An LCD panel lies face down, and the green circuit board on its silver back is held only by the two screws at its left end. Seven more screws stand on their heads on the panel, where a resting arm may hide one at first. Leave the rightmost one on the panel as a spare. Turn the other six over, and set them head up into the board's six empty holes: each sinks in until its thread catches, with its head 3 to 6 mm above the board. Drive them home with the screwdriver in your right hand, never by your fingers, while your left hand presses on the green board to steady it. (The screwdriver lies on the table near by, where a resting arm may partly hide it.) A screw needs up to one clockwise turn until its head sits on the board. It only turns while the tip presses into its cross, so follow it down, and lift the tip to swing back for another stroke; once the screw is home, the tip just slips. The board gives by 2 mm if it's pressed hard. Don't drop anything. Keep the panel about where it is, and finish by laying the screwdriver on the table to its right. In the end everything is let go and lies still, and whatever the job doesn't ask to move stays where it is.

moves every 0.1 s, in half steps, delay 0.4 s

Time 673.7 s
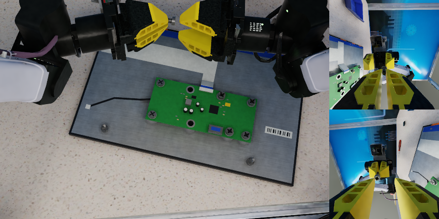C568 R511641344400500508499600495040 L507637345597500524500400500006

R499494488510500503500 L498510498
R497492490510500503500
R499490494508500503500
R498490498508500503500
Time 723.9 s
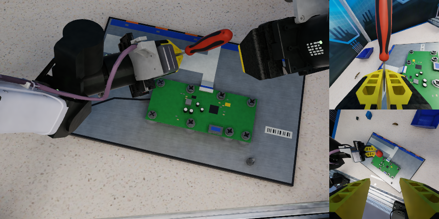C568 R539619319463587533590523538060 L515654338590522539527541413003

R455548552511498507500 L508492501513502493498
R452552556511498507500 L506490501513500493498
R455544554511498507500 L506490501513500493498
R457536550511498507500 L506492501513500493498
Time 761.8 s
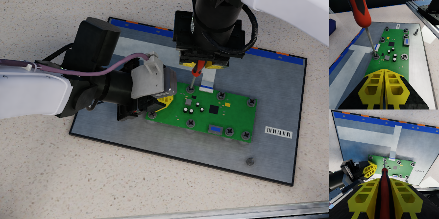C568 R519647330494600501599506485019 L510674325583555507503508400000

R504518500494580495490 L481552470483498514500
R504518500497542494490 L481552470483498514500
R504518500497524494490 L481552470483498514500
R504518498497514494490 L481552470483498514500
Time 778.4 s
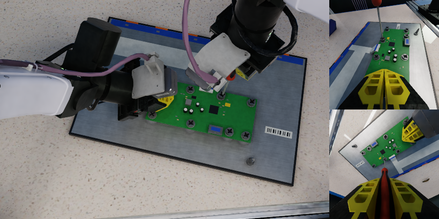C568 R535646328501600501434500575018 L510674325583555507503508400000

R498516504498668496490 L479550470481498514500
R498514504498670496490 L479550470481498514500
R499514506498670496490 L479550470481498514500
R499514506498670496490 L479550468481498514500
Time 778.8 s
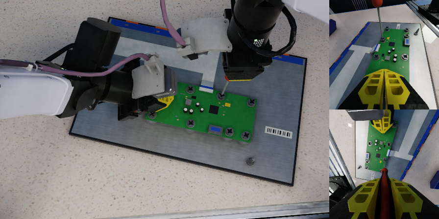C568 R534646327501600499504501600018 L510674325583555507503508400000

R499514506499668494490 L479550470481498514500
R501514508501668494490 L479552470481498514500
R501512508501668494490 L479552470480498516500
R503512508501670494490 L479550470481498514500
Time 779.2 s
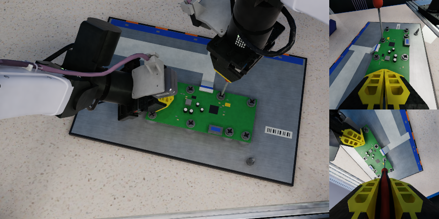C568 R533647327500600497574502567018 L510674325583555507503508400000

R503512508501670494490 L479552470480498516500
R505512509501670492490 L479552470480498516500
R505510509501670492490 L479552470480498516500
R507510507501670492490 L479552470480498516500
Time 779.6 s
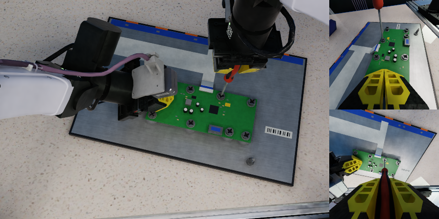C568 R533647327498600497600502495018 L510674325583555507503508400000

R506510503499624492490 L479552470480498516500
R504510498499578494490 L479552468480498516500
R504508498499540494490 L479552468480498516500
R504508498499522494490 L479552468480498516500
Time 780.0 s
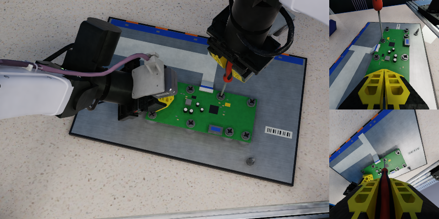C568 R532647328497600498566501425018 L510674325583555507503508400000

R504508498499512494490 L479552470480498516500
R506508499499508494490 L479552470480498516500
R506508499498504496490 L479552468480498516500
R506508499498504496490 L479552468480498516500
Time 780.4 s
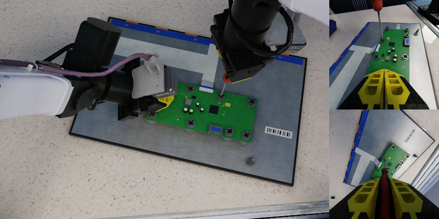C568 R532647329497600499532500405018 L510674325583555507503508400000

R506508499 L479552470480498516500
R506508499 L479552470480498516500
R506508499 L479552470480498516500
R506508499 L479552470480498516500
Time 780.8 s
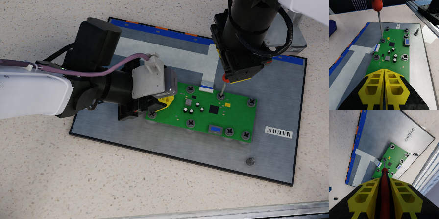C568 R532647329497600499529500404018 L510674325583555507503508400000

R506508499 L479552468480498516500
R506484497506500501490 L479552470480498516500
R509460495511500507490 L479552470480498516500
R511448493515500509490 L479552470480498516500
R511438493517500512490 L479552470480498516500
R507442495517454510490 L479552468480498516500
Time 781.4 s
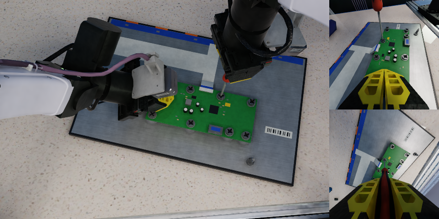C568 R532647329497600499528500404018 L510674325583555507503508400000

R504450496518410506490 L479552470480498516500
R504462496516370502490 L479552468480498516500
R504464498516350500490 L479552468480498516500
R504464498516338498490 L479552470480498516500
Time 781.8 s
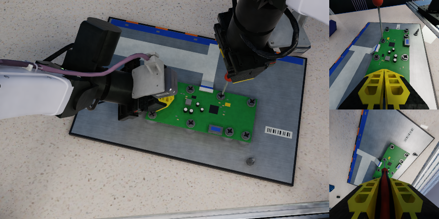C568 R533645328496600502529503404018 L510674325583555507503509400000

R504464498516334498490 L479552468480498516500
R504464498518332498490 L479552468480498516500
R502464498516330498490 L479552468480498516500
R502464498516330498490 L479552468480498516500
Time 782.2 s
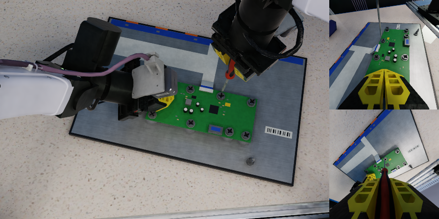C568 R533644328495600503574506433018 L510674325583555507503509400000

R502464498516328498490 L479552468480498516500
R502464498516328498490 L479552470480498516500
R502464498516328498490 L479552470480498516500
R500464496516328498490 L479552468480498516500
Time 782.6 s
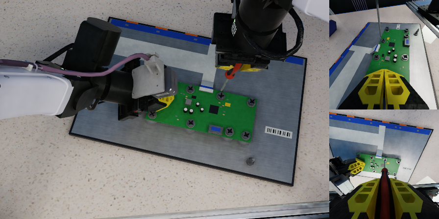C568 R533644327496600502600504505018 L510674325583555507503509400000

R500464496516328498490 L479552468480498516500
R500464496516328500490 L479552468480498516500
R500464496516328500490 L479552470480498516500
R500464496514328499490 L479552470480498516500
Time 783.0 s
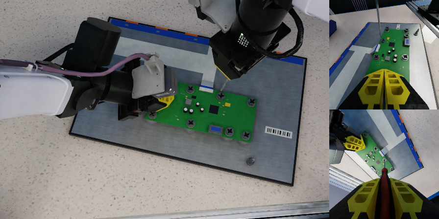C568 R533644327497600502567501574018 L510674325583555507503509400000

R500464496514328499490 L479552468480498516500
R500464496514328499490 L479552468480498516500
R500464496516328500490 L479552470480498516500
R509458495510378505490 L479552470480498516500
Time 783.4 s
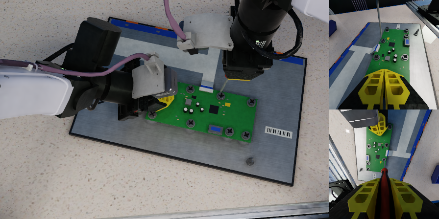C568 R534644327499600503494497600018 L510674325583555507503509400000

R517452494501426510490 L479552468480498516500
R510464497501462508490 L479552470480498516500
R504474498503478506490 L479552470480498516500
R492480499505484507490 L479552470480498516500
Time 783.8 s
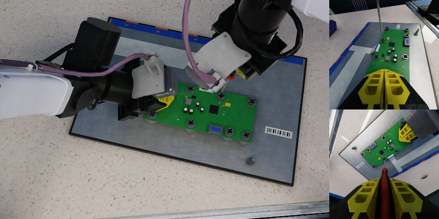C568 R534644327499600504425497566018 L510674325583555507503509400000

R490488501508488505490 L479552468480498516500
R490496503504490504490 L479552470480498516500
R490504503502492502490 L479552468480498516500
R489506505498492502490 L479552470480498516500
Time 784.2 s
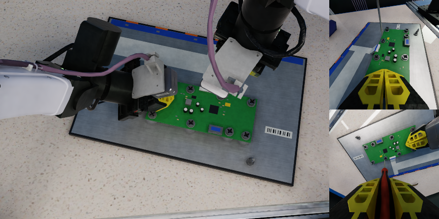C568 R536644328500600504413498549018 L510674325583555507503509400000

R492510503496494500490 L479552470480498516500
R492510501496494500490 L479552470480498516500
R492510501496494500490 L479552470480498516500
R492516501494494497490 L479552468480498516500
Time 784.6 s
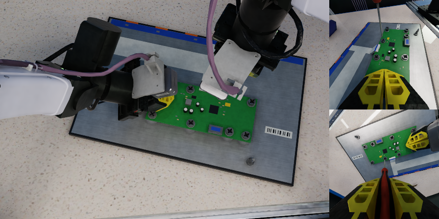C568 R535645328500600503412498547018 L510674325583555507503509400000

R492520501492494497490 L479552468480498516500
R492526501492494495490 L479552468480498516500
R492526501492494497490 L479552468480498516500
R492526501492494497490 L479550470481498514500
R492526501492494497490 L479550470481498514500
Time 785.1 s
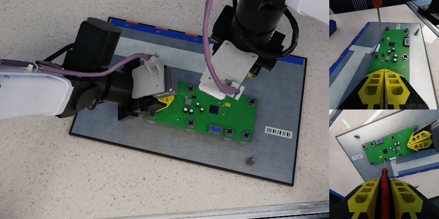C568 R535647329501600502412500547018 L510674325583555508503509400000

R494526501492494497490 L479550470481498514500
R494526499492494497490 L479550470481498514500
R494526499492494497490 L479550470481498514500
R494526499492494497490 L479550468481498514500
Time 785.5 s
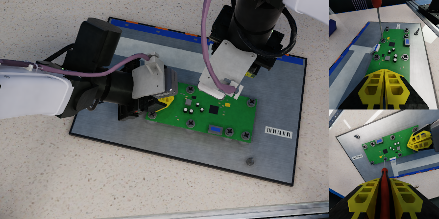C568 R535647329502600502412501547018 L510674325583555508503509400000

R494526499492494497490 L479550468481498514500
R494526499492494497490 L479550470481498514500
R494502499500494504490 L479550470481498514500
R496476498507494509490 L479550470481498514500
R501452492507496515490 L479550468481498514500
R506430484504498518490 L479550468481498514500
R501442488504496517490 L479552468480498516500
R495456491507494513490 L477552468480498516500
R490470495507492511490 L477552470480498516500
R486480499507492509490 L479552470480498516500
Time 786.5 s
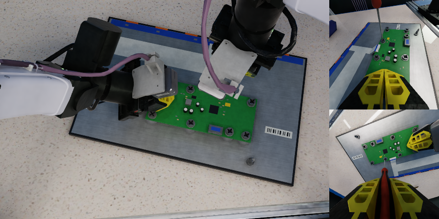C568 R535646329501600502412500547018 L510674325583555508503509400000

R488488501505492507490 L479552468480498516500
R488496501502494504490 L477552470480498516500
R490502501500494502490 L477552470480498516500
R492508501498494500490 L477552470480498516500
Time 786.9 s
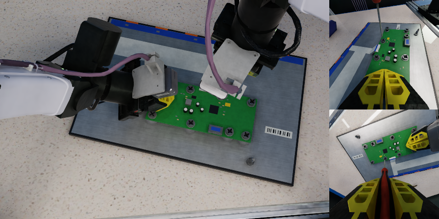C568 R535645328500600503411499546018 L510674325583555508503509400000

R492508501496494500490 L479552468480498516500
R492508501496494502490 L479552468480498516500
R494510501496496500490 L477552470480498516500
R492516501494496499490 L479552468480498516500
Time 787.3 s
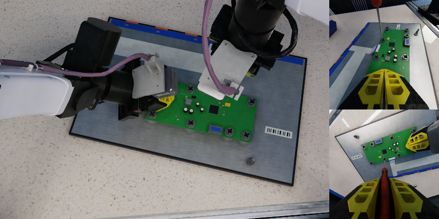C568 R534646328501600503411499546018 L510674325583555508503509400000

R492522501492496497490 L479550468480498516500
R492522501492496497490 L479550468480498516500
R494520501492496497490 L479550470480498516500
R494520499494496497490 L477550470480498516500
R494520499494496497490 L479550468480498516500
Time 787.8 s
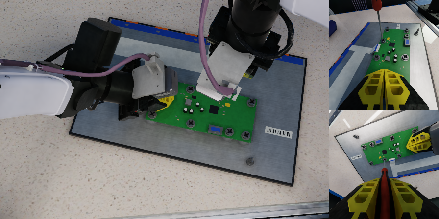C568 R534647329501600502411500546018 L510674325583555508503509400000

R494520499494496499490 L479550468481498514500
R494520499494496499490 L479550470481498514500
R494520499494496499490 L479550468480498516500
R494520499494496497490 L479550468480498516500
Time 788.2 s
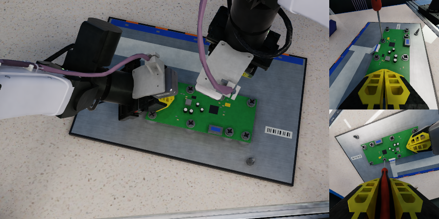C568 R534647329502600502411501545018 L510674326583555508503509400000

R494520499494496497490 L479550470481498514500
R494522499494538497490 L479550470481498514500
R494520499494580497490 L479550468481498514500
R494520499494616497490 L479550468480498516500
R494520499496634498490 L479550468480498516500
R494520501496644498490 L477550470481498514500
R494520501496650498490 L477550470481498514500
R492520501496652498490 L479550468481498514500
R492520503496654498490 L479550468480498516500
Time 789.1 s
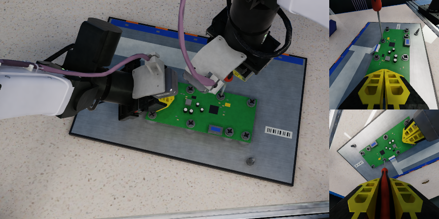C568 R534647328502600501432501573018 L510674326583555508503509400000

R494520501496614498490 L479550468480498516500
R496520500496574500490 L479550468481498514500
R496520500496538500490 L479550468481498514500
R496520500496520500490 L479550468481498514500
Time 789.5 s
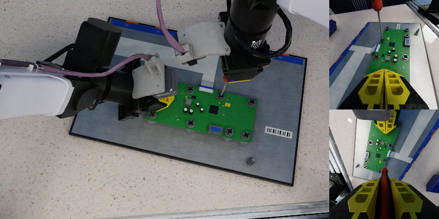C568 R534647328502600499494501600018 L510674326583555508503509400000

R498520500496512500490 L479550468480498516500
R498520500496508500490 L477550468480498516500
R498520500496506500490 L477550468481498514500
R498520500496504500490 L479550468481498514500
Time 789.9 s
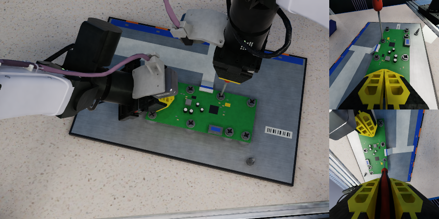C568 R533647327502600499530501595018 L510674326583555508503509400000

R498520500496504500490 L479550468480498516500
R498520498496504500490 L479550468480498516500
R500490496503504506490 L479550470481498514500
R503460494511504513490 L477550470481498514500
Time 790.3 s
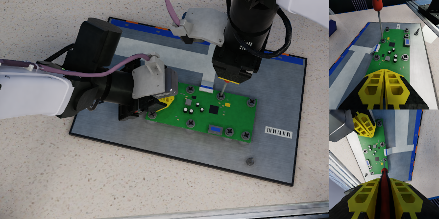C568 R533647327502600499533501595018 L510674326583555508503509400000

R503446494516504518490 L479550468480498516500
R500434496518502520490 L477550468480498516500
R498436498519460516490 L477552468480498516500
R496446502519418512490 L477552468480498516500
R496458502518380506490 L477552468480498516500
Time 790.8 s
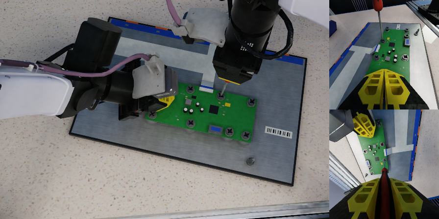C568 R534647327501600500534500594018 L511674326583555508503509400000

R496462502518362502490 L477552468480498516500
R496462502518352502490 L477552468480498516500
R496462502518346502490 L477552468480498516500
R496462502518344502490 L477552468480498516500
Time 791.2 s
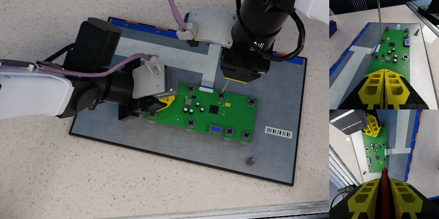C568 R534644326498600503516497599018 L511674326583555508503509400000

R496462500518342502490 L477552468480498516500
R498458476514380505490 L477552468480498516500
R505456450509418509490 L477552468480498516500
R509454429505446511490 L477552468480498516500
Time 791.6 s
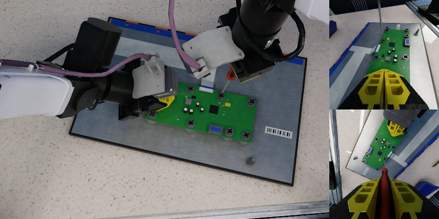C568 R535644327499600504451496587018 L511674326583555508503509400000

R512454419503462510490 L477552468480498516500
R516458415499472510490 L477552468480498516500
R521464412493476507490 L477552468480498516500
R514478437493482505490 L477552468480498516500
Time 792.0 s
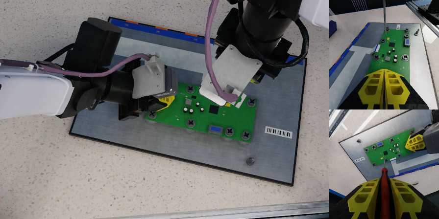C568 R536643324499600506413496549018 L511674326583555508503509400000

R504492462496486504490 L477552468480498516500
R496500482500488504490 L477552468480498516500
R489502489504488504490 L477552468480498516500
R486504497502490504490 L477552468480498516500
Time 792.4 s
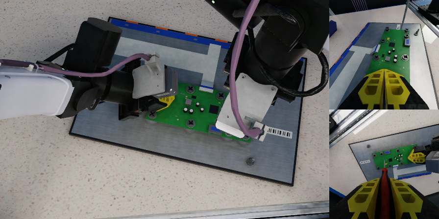C568 R537641314497600506407495537018 L511674326583555508503509400000

R486506503500492502490 L477552468480498516500
R490508503498494500490 L477552468480498516500
R490510503496494500490 L477552468480498516500
R492506501496494500490 L477552468480498516500
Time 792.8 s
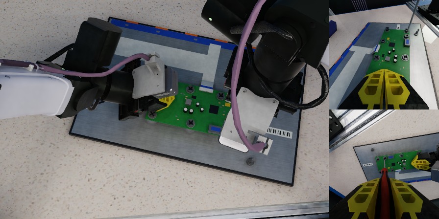C568 R538643310499600504406498533018 L511674326583555508503509400000

R492506499496494500490 L477552468480498516500
R492510499494494499490 L477550468480498516500
R492514501492494497490 L477550468480498516500
R492520501492494495490 L477550468480498516500
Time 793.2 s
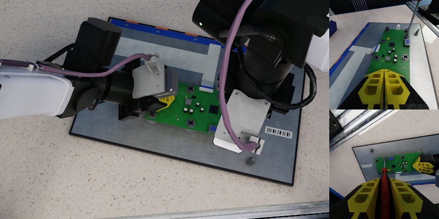C568 R537646311502600502406501533018 L511674326583555508503509400000

R494518499492496495490 L477550468480498516500
R496518500494496497490 L477550468480498516500
R496518498494496497490 L477550468480498516500
R494518497494496497490 L477550468479498514500
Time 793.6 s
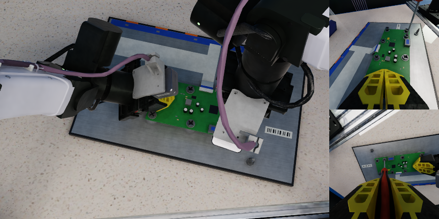C568 R537647311503600501405502533018 L511674326583555508503509400000

R496518498494496497490 L477550468481498514500
R496518498494496497490 L477550468480498516500
R496518498494496497490 L477550468480498516500
R496518498494496497490 L477550468480498516500
R496514498494496497490 L477550468478498516500
R494510497494496497490 L477550468481498514500
R494510497496540498490 L477550468481498514500
R496510498496586496490 L477550468480498516500
R496510498498624496490 L477550468480498516500
R496510498500646496490 L477550468481498514500
R496510498500656496490 L477550468481498514500
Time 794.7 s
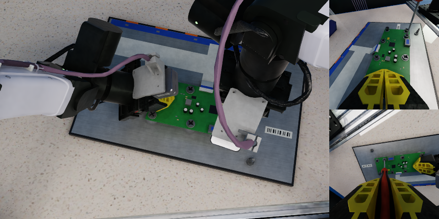C568 R536647311504600500406503534018 L511674326583555508503509400000

R494508497500662496490 L477550468480498516500
R494508499502664496490 L477550468480498516500
R494508499502666496490 L477550468480498516500
R494508499502666496490 L477550468481498514500
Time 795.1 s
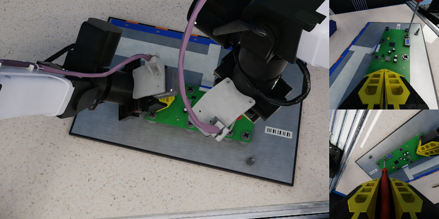C568 R536647310504600499437504578018 L511674326583555508503509400000

R494508499502666496490 L477550468478498516500
R494506501502666496490 L477550468480498516500
R494506501504666496490 L477550468480498516500
R494506503504666496490 L477550468478498516500
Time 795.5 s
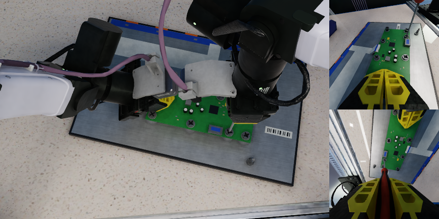C568 R536647310504600497510502600018 L511674326583555508503509400000

R496506504504668496490 L477550468481498514500
R496504504504668496490 L477550468480498516500
R495504506504668496490 L477550468480498516500
R495504506505668494490 L477550468480498516500
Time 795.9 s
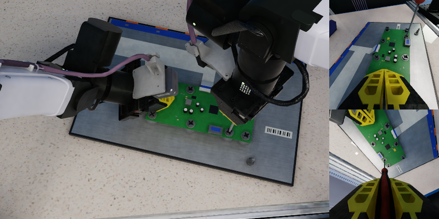C568 R535647309503600496577500563018 L511674326583555508503509400000

R497504506505668494490 L477550468478498516500
R497504506505668494490 L477550468480498516500
R500504504505668494490 L477550468480498516500
R498504500504624496490 L477550468478498516500
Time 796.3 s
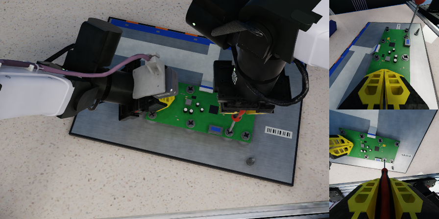C568 R535648310502600496599498490018 L511674326583555508503509400000

R496504496502578496490 L477550468478498516500
R499504494500542498490 L477550468480498516500
R498504496500522498490 L477550468480498516500
R498504496498512500490 L477550468478498516500
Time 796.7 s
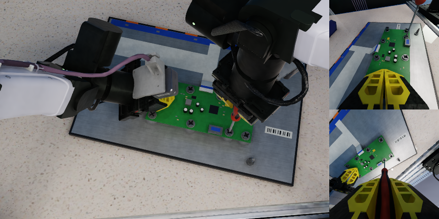C568 R534648310501600497564497423018 L511674326583555508503509400000

R498504496498506500490 L477550468478498516500
R498504496 L477550468478498516500
R498504496 L477550468478498516500
R498504496 L477550468478498516500
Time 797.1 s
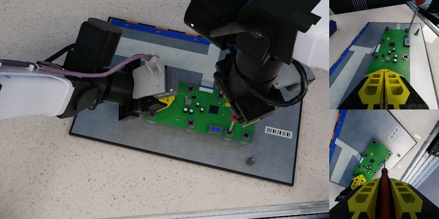C568 R534648310501600498544498410018 L511674326583555508503509400000

R498504496 L477550468480498516500
R503476492505502509490 L477550468480498516500
R505448490514502519490 L477550468478498516500
R507436491518500524490 L477550468478498516500
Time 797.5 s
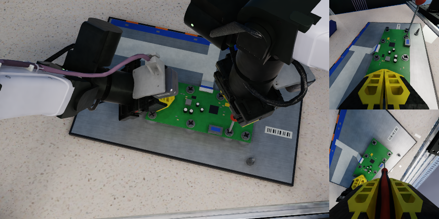C568 R534648311501600498543498410018 L511674326583555508503509400000

R507428491520500526490 L477552468478498516500
R503440492518454518490 L477552468478498516500
R501460494515408509490 L477550468478498516500
R498474496514370501490 L477552468478498516500
R500476498516350500490 L477552468478498516500
R500476498516340498490 L477552468478498516500
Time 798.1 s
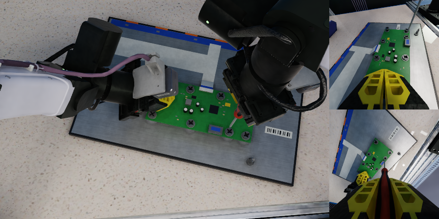C568 R535642310494600504543506410018 L511674326583555508503509400000

R498476498516334498490 L477550468478498516500
R498474498516330498490 L477550468478498516500
R498476498518330498490 L477552468478498516500
R498476498518328498490 L477552468478498516500
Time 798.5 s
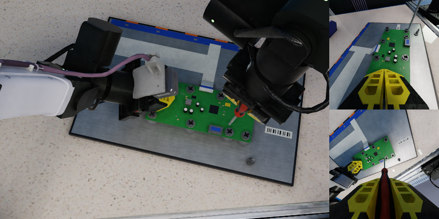C568 R535641309493600504583508445018 L511674326583555508503509400000

R498476498518328498490 L477550468478498516500
R498476498518328498490 L477552468478498516500
R498476498518328498490 L477552468478498516500
R498474498518328498490 L477552468478498516500
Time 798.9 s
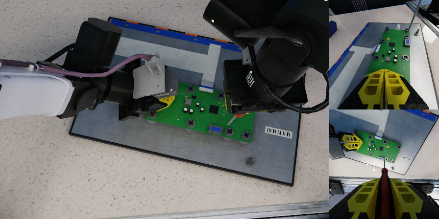C568 R535641308494600503598506520018 L511674326583555508503509400000

R498476498518328498490 L477552468478498516500
R498476498518328498490 L477552468478498516500
R498476498518328498490 L477552468478498516500
R498476498516328498490 L477550468478498516500
